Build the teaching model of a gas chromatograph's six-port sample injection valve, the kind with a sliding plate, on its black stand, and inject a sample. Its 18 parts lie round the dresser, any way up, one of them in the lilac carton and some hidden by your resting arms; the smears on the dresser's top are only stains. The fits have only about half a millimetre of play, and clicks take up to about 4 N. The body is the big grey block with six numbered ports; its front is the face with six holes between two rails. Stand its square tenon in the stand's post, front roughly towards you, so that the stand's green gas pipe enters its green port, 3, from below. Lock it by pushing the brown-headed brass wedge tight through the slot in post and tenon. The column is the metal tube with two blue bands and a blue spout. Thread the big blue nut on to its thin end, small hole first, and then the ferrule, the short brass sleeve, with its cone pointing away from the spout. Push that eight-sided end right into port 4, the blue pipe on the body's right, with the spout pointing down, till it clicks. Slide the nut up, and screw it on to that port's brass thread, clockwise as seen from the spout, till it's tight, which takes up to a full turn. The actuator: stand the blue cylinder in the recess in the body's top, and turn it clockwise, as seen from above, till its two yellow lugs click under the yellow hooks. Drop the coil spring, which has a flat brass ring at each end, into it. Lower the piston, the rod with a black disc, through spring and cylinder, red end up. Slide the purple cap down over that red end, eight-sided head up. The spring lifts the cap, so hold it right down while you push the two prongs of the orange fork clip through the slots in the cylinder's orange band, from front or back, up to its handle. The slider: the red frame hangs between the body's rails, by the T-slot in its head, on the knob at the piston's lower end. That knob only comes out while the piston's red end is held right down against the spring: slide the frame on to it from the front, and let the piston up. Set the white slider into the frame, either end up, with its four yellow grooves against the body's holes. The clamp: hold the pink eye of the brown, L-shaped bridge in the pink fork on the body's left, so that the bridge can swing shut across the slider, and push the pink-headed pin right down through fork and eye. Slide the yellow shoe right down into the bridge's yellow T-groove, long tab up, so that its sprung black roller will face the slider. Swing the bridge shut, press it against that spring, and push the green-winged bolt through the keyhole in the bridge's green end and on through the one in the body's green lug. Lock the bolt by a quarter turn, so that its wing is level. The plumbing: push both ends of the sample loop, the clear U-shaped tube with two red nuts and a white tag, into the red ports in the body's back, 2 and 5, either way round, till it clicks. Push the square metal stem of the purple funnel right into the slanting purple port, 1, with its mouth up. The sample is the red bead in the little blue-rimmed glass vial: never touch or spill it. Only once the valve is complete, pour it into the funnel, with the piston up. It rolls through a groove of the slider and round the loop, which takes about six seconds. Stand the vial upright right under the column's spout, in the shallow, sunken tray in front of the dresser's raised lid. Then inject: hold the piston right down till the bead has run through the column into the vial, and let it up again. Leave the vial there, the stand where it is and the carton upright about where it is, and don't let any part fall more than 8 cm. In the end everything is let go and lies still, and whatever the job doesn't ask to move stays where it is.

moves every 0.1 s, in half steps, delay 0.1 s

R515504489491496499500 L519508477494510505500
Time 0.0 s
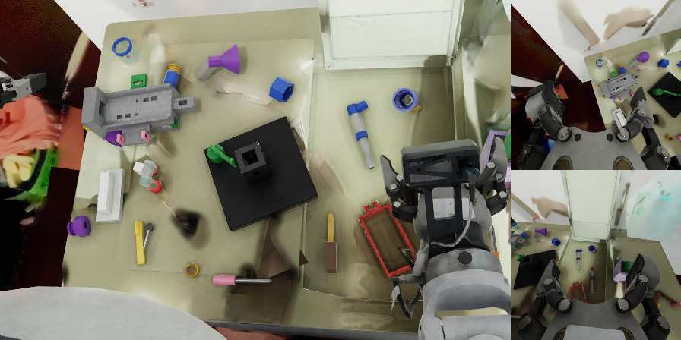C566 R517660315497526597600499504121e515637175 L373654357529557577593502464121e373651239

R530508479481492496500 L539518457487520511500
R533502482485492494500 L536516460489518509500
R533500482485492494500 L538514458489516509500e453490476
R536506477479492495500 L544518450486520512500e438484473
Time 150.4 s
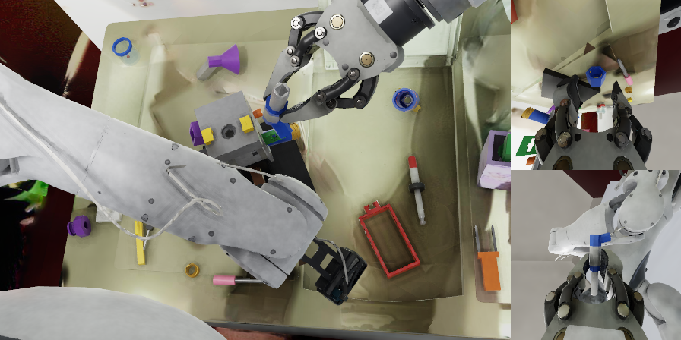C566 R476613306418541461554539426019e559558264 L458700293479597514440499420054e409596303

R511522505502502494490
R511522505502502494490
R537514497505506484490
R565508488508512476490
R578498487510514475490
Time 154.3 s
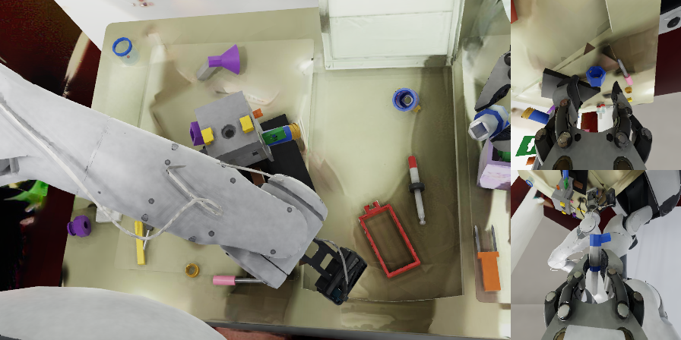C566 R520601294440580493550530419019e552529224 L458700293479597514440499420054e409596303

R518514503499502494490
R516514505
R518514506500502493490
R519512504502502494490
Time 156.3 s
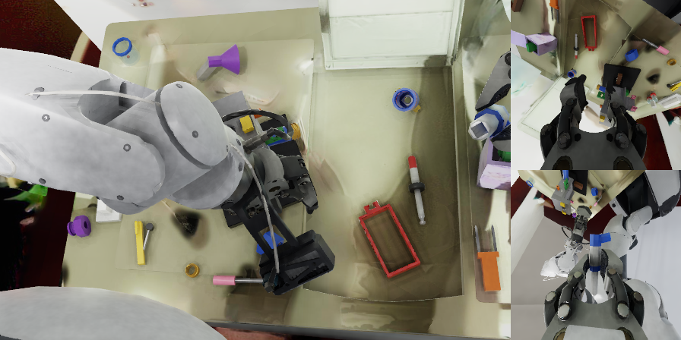C566 R520601294440580493550530419019e552529224 L474658298529595509410530468031e383573308

R516514505499502494490
R516514505500502493490
R518512503500502493490
R518512503500502493490
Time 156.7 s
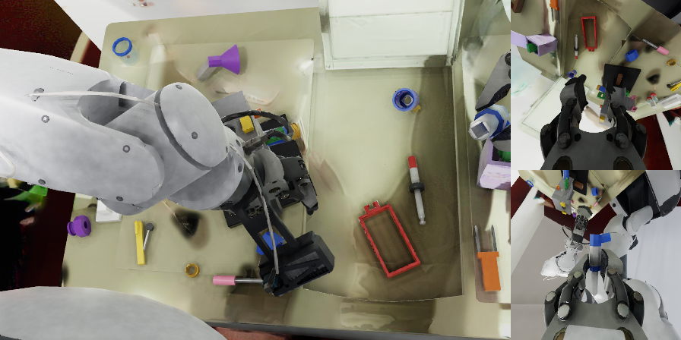C566 R520601294440580493550530419019e552529224 L474658298529595509410530468031e383573308

R518512503500502493490
R518514503500502493490
R516514505499502494490
R516514505499502494490
R519512504500502493490
R519512504500502493490
R516512505502504494490
R516512505502504494490
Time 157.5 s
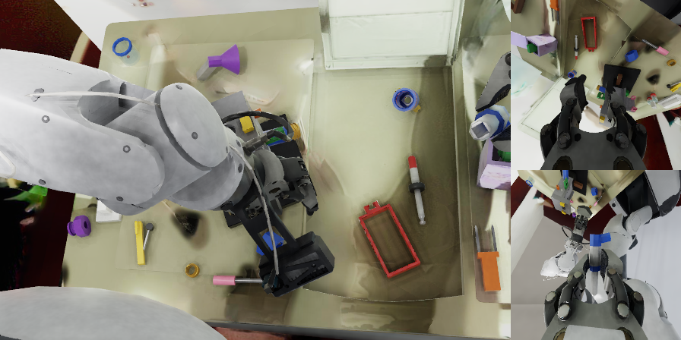C566 R520601294440580493550530419019e552529224 L474658298529595509410530468031e383573308

R518512503499502494490
R518514503499502494490
R519514504500502493490
R516514505500502493490
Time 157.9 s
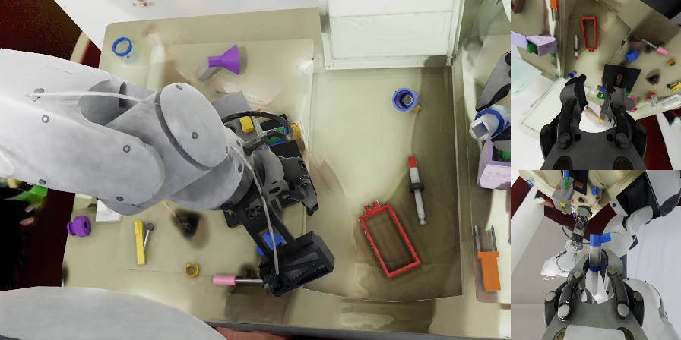C566 R520601294440580493550530419019e552529224 L474658298529595509410530468031e383573308

R516514505500502493490
R499536512504510498490
R482558519508516503490
R473568517507516507490
R473568517509516509490e514512508
R471570516507516507490e512512511
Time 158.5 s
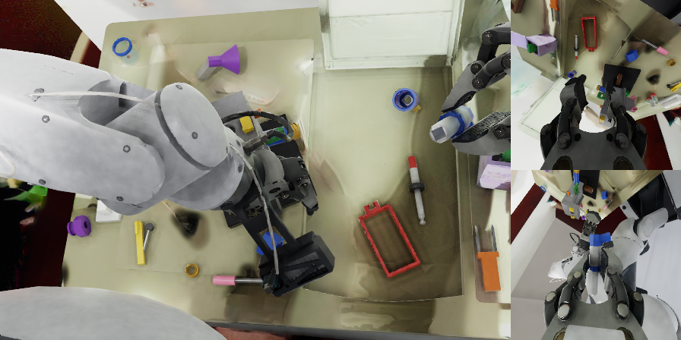C566 R513609298435576504540539417019e556533223 L474658298529595509410530468031e383573308

R475574514505516504490
R475574514505514506490
R479576512503514510490
R479578512503516510490
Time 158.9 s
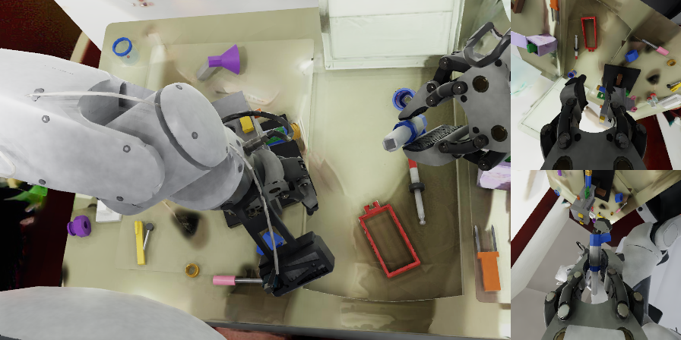C566 R505621302430570515528547416019e560537226 L474658298529595509410530468031e383573308

R483580510502516511490
R484582505499514512490
R487584508499514512490
R488586506499512512490
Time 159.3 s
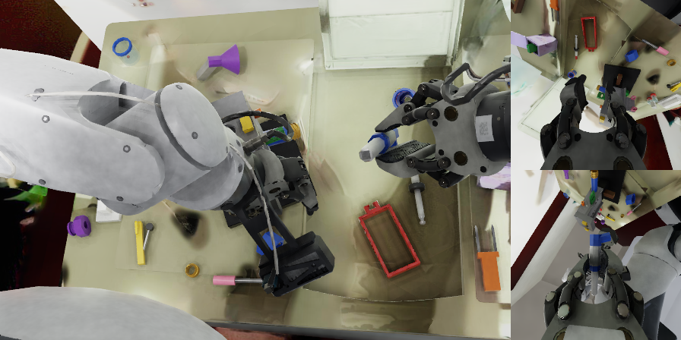C566 R499633305425561525514552415019e567547231 L474658298529595509410530468031e383573308

R493590503496510512490
R496590505496512512490
R499592504495512511490
R499592502495510511490
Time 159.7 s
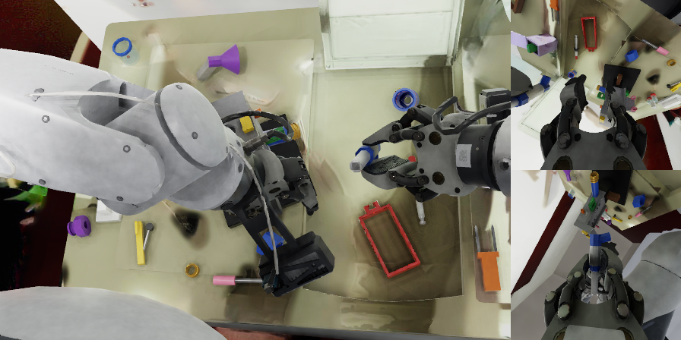C566 R495647307420551530502553415019e572561237 L474658298529595509410530468031e383573308

R500594500495510511490
R497596498495510511490
R496598495493510513490
R495600494495510511490
